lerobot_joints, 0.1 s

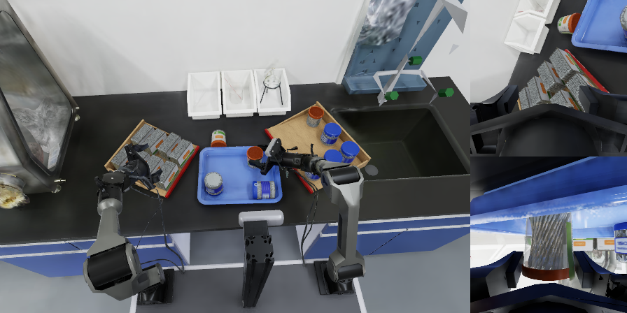R joints 7 127 -69 -75 -51 40, 463 -73 72, 45 81 -38, -87 49 0, 65. L joints 19 78 -48 -63 35 -43, 371 306 212, 78 -27 -57, -63 -38 -68, 84. Camera -174 33 1032, 55 -2 -83, -5 -100 -1
{"right_j1.pos": 7.2, "right_j2.pos": 126.6, "right_j3.pos": -68.7, "right_j4.pos": -74.5, "right_j5.pos": -50.7, "right_j6.pos": 39.9, "right_grip.pos": 76, "left_j1.pos": 18.8, "left_j2.pos": 77.9, "left_j3.pos": -48.3, "left_j4.pos": -62.8, "left_j5.pos": 34.9, "left_j6.pos": -42.9, "left_grip.pos": 99}

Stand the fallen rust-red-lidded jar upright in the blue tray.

{"right_j1.pos": 7.0, "right_j2.pos": 126.5, "right_j3.pos": -67.9, "right_j4.pos": -74.5, "right_j5.pos": -51.3, "right_j6.pos": 39.1, "right_grip.pos": 100, "left_j1.pos": 18.8, "left_j2.pos": 77.9, "left_j3.pos": -48.3, "left_j4.pos": -62.8, "left_j5.pos": 34.9, "left_j6.pos": -42.9, "left_grip.pos": 100}
